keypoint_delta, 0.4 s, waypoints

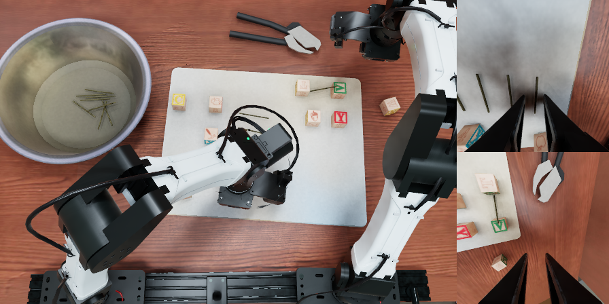R 306 722 475, 4 95 32, 11 -32 94, 25. L 26 839 182, 0 100 -3, -16 -3 -99, 27. Camera 856, 1 95 31, 100 -1 0

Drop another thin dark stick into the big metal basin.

R500499500500502498501498506 L502501497498501501501500510
